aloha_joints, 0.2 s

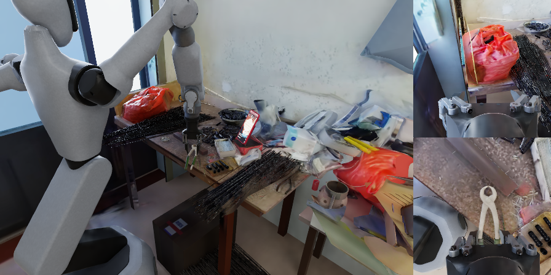R joints -100 -59 27 117 126 -29 -6, 335 -319 38, -2 0 -100, 45 -89 -1, 41. L joints 134 -52 -110 -124 -52 34 49, 300 437 220, 74 -33 -58, -40 -92 1, 90. Camera -518 -931 681, 75 47 -47, 53 -85 0
[2.337, -0.902, -1.928, -2.160, -0.910, 0.589, 0.859, 1.00, -1.746, -1.032, 0.470, 2.038, 2.196, -0.504, -0.104, 0.45]

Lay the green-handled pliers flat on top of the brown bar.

[2.337, -0.902, -1.928, -2.160, -0.910, 0.589, 0.859, 1.00, -1.792, -1.147, 0.557, 1.959, 2.085, -0.506, -0.232, 0.00]
